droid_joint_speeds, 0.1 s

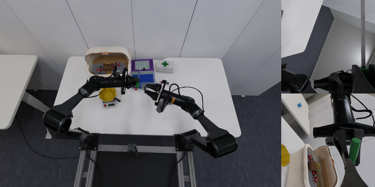R joints 18 62 -29 -67 -56 -14, 215 -65 369, 37 93 4, 38 -19 91, 35. L joints -25 82 -57 -88 50 -4, 268 -6 359, 19 -95 -26, 39 -17 91, 15. Camera -175 -42 1079, 45 2 -89, 1 -100 -2

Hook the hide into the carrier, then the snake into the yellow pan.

[0.01, 0.01, 0.00, 0.01, 0.00, -0.01, 0.64, 0.00, -0.01, 0.01, -0.02, 0.00, -0.01, 1.00]
